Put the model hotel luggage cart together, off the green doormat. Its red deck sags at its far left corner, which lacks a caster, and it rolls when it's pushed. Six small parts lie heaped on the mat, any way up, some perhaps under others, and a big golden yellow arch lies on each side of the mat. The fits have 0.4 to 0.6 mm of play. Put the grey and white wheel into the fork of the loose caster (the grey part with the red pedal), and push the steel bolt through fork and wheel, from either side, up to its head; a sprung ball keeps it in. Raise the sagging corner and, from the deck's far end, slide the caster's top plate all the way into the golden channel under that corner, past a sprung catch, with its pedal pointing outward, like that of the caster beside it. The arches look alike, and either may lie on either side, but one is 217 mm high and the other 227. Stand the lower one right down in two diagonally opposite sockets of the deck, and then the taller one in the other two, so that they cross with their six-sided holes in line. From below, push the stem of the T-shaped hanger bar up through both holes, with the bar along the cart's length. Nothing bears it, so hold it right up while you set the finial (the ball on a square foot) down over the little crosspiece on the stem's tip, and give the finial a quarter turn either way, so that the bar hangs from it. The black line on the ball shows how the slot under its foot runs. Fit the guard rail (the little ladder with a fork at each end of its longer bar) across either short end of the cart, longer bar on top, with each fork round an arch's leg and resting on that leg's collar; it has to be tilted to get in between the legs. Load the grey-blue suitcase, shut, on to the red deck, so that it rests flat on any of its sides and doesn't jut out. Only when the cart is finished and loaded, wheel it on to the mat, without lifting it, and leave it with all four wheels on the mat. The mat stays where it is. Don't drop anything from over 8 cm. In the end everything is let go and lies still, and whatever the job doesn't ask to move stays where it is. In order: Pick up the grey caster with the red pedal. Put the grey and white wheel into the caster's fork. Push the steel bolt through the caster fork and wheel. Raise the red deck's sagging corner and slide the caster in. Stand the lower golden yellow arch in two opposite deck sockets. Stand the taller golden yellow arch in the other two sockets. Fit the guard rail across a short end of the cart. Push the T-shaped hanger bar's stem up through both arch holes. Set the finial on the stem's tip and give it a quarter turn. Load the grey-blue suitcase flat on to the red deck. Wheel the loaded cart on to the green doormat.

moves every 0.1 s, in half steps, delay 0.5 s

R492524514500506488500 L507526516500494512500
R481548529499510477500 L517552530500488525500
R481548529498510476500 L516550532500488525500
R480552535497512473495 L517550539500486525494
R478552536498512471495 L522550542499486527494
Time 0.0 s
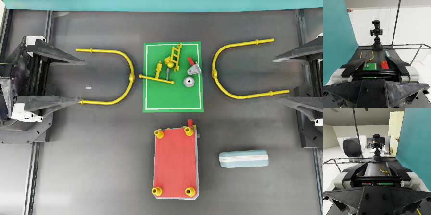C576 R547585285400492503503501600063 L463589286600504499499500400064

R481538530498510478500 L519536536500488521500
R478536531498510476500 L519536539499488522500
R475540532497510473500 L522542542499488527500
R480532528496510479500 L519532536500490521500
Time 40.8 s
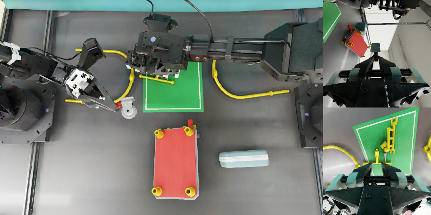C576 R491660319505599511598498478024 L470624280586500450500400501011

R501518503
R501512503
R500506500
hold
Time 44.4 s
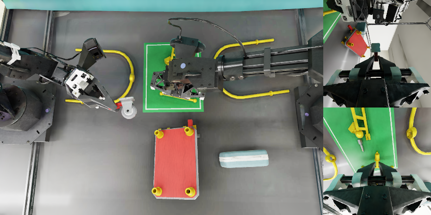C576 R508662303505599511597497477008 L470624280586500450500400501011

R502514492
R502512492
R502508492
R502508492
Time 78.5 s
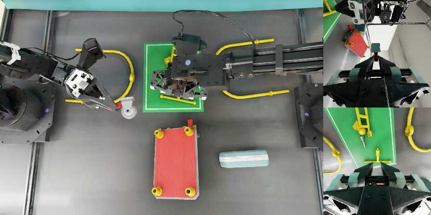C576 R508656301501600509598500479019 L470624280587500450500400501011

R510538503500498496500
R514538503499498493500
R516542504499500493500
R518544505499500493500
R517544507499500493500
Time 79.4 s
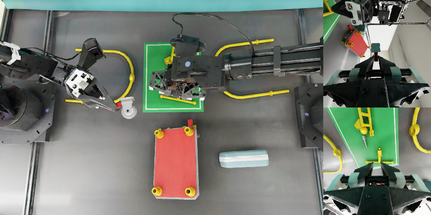C576 R506659301498600509598504480019 L470624280587500450500400501011

R517530507499502493500
R519528506499502493500
R520526505499502493500
R518526505499502493500
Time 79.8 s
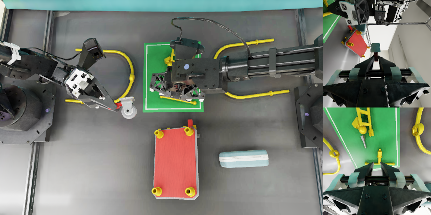C576 R506662302498600509598503480019 L470624280587500450500400501011

R513518505
R509512505
R506506506
R501504503
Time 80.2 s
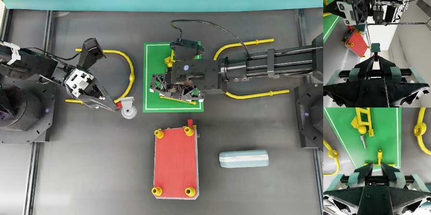C576 R507664301499600509598503480019 L470624280587500450500400501011

hold
hold
hold
hold
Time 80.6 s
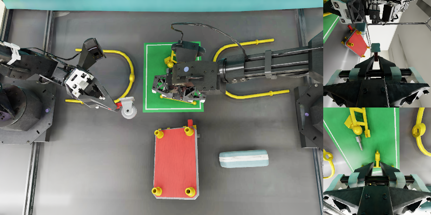C576 R508666302501600509598501480019 L470624280587500450500400501011

R500498500500498500481
R500498500500498500481
R500498500500500500492
R500498500500500500493
R500498500500500500493
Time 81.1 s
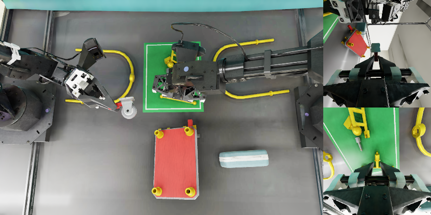C576 R508666302501600509598500480019 L470624280587500450500400501011

R500498500500500500493
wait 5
R500470500
R500440500
R494454499
R482476499501500507493
R485494498
R485500498
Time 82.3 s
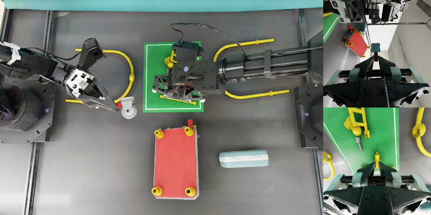C576 R509666302503600509598499480008 L470624280587500450500400501011

R489506499
R492512498
R495516497
R498520496
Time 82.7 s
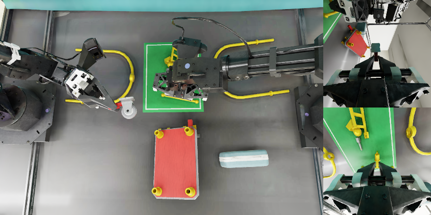C576 R509662302503600509598499479008 L470624280587500450500400501011

R499522497
R501518498
R502512497
R502508497
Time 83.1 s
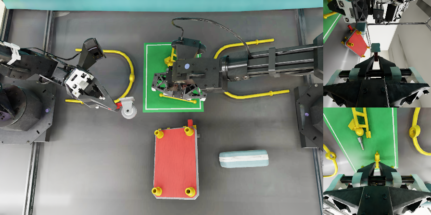C576 R508663302501600509598501480008 L470624280587500450500400501011

R502506497
R502506497
R502506497
hold
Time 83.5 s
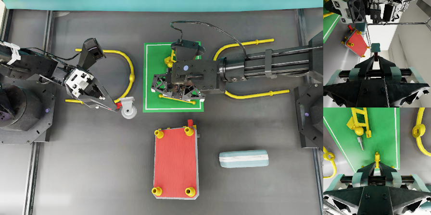C576 R508665302501600509598501480008 L470624280587500450500400501011

hold
hold
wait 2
R500500500499500497514
R500498500500500500513
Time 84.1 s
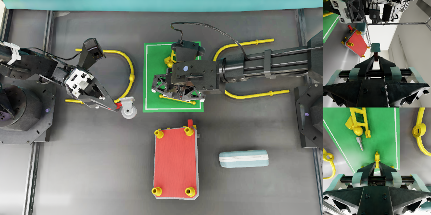C576 R508666302501600509598501479008 L470624280587500450500400501011

R497498501500500500510
R496496500
R497496501
R496496500
R496496500
R496496500
hold
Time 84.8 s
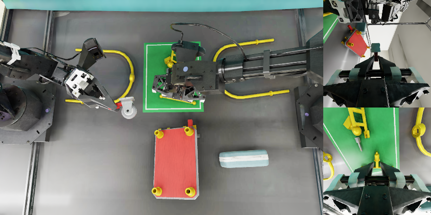C576 R508666302502600509598500479019 L470624280587500450500400501011

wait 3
R499466497
R498432496
R486436524499494502500
R473456551497488505500
R471478571496488502500
R481494563497494501500
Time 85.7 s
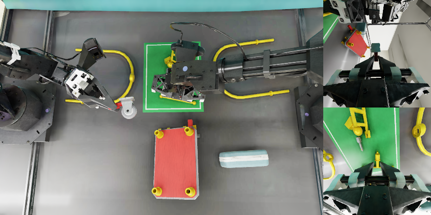C576 R508665302503600509598499479019 L470624280587500450500400501011

R485500551497496501500
R486502540497494501500
R485502538497494501500
R489500535497496501500
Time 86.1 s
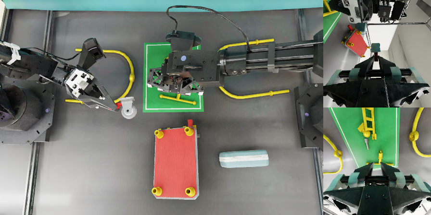C576 R504657308501600508599500486019 L470624280587500450500400501011

R489500531498496499500
R491500525
R493502521498496499500
R494498519
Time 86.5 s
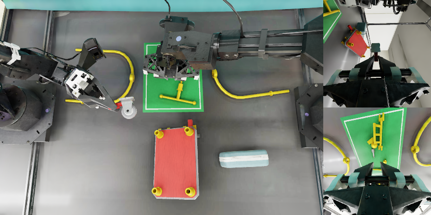C576 R502657315500600507599500489019 L470624280587500450500400501011

R494498522
R494500522499498502500
R496500516
R499500511
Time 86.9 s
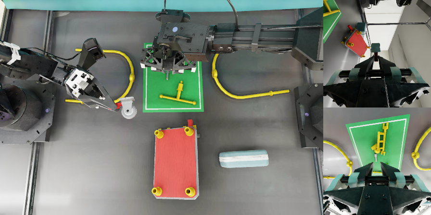C576 R500657319501600506600500492019 L470624280587500450500400501011

R501498507
R500498504
R500498504
R500498504
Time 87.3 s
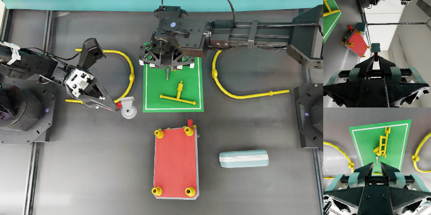C576 R499657322501600505600500493019 L470624280587500450500400501011

R500498504
R500498504
hold
hold
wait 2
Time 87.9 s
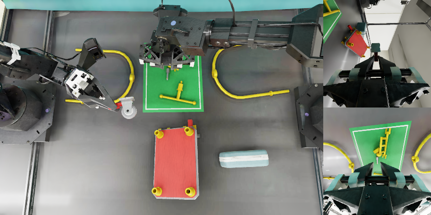C576 R499657323500600505600500493019 L470624280587500450500400501011

R500516500506500501500
R500526500511502501500
R502536497512502500500
R506532490508500498500
R507530488
R508528491
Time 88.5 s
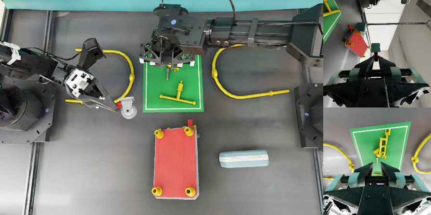C576 R499657323499600506600501493019 L470624280587500450500400501011

R507528492
R507530492
R508528493
R508528493
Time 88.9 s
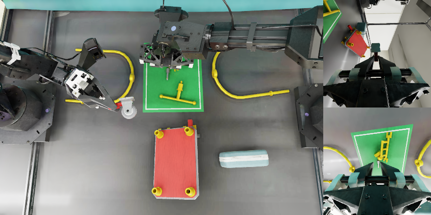C576 R498660324498599512600503492019 L470624280587500450500400501011

R509522492
R508516493
R508512493
R508512493
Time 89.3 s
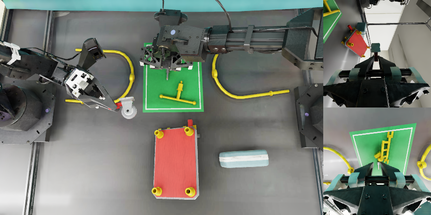C576 R498663325498599512600503492019 L470624280587500450500400501011

R508512493
R508512493
R507508492
R504506493
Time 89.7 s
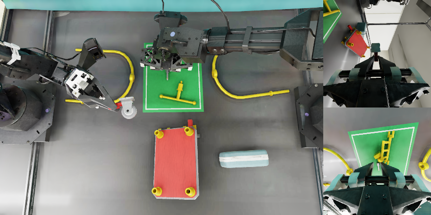C576 R498664325498599512600503492019 L470624280587500450500400501011

R500502496
R500502496
hold
hold
hold
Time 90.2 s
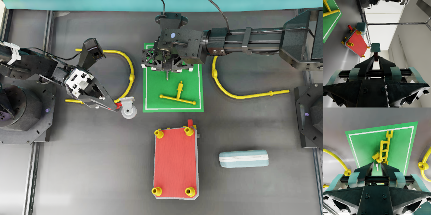C576 R500666324499599512600502492019 L470624280587500450500400501011

R500498500499500502481
R500498500499500502481
R500500500500500500490
R500498500500500500490
R501500498500500500490
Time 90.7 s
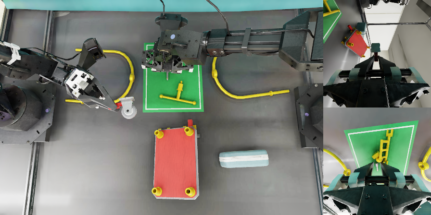C576 R499666324499599512600501492019 L470624280587500450500400501011

hold
hold
hold
hold
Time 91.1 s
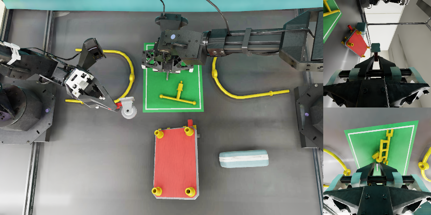C576 R499666324499599512600502492010 L470624280587500450500400501011

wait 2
R490486494
R477470487
R473438482503492506490
R475414483505486512490
R475408483510478522490
R476408482513470530490
R478424478514466531490
R477432476516464532490
R477434476516466532490
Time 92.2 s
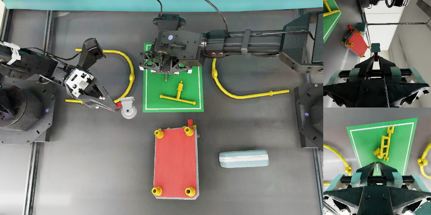C576 R498662321500599512600501494010 L470624280587500450500400501011

R477436476516466532490
R478438474519466531490
R477438476519464531490
R477440471519464531490
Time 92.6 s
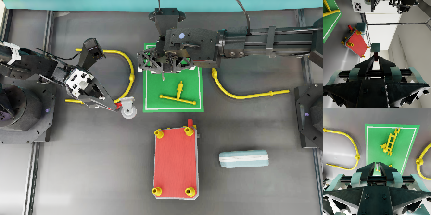C576 R495650317483597516598515512010 L470624280587500450500400501011

R476440473519466531490
R478440474521466532490
R477442471521466532490
R477442471521468532490
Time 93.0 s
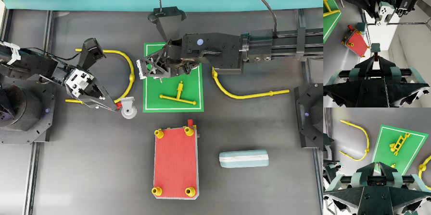C576 R492641312461590520588530536010 L470624280587500450500400501011

R477442471521468532490
R478446469522468531490
R478444469523468532490
R478448467523468532490
